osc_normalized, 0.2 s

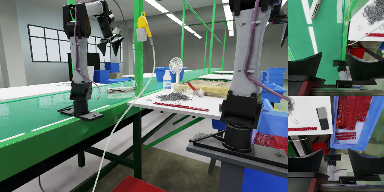R 280 -363 298, 46 -2 -89, -2 -100 1, 87. L 293 390 284, 47 2 -88, 2 -100 -1, 87. Camera -467 -307 226, 84 51 -19, 52 -86 0

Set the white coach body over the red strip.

[0.000, 0.000, 0.000, 0.000, 0.000, 0.000, -1.00, 0.142, 0.225, -0.171, -0.008, -0.055, -0.039, -1.00]
